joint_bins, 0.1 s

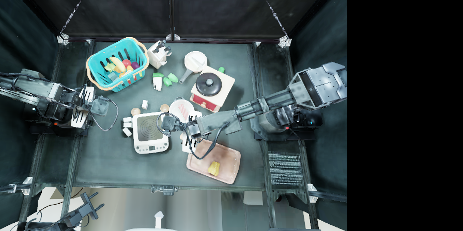R joints 16 6 12 -6 62 31, -102 -72 121, 6 17 -98, -98 21 -2, 38. L joints -10 -42 50 0 66 -2, -32 282 151, -4 -25 -97, 99 -16 0, 63. Camera -234 -28 876, 27 2 -96, 2 -100 -1

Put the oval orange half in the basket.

125 129 125 127 126 124 0 128 128 128 128 128 128 255
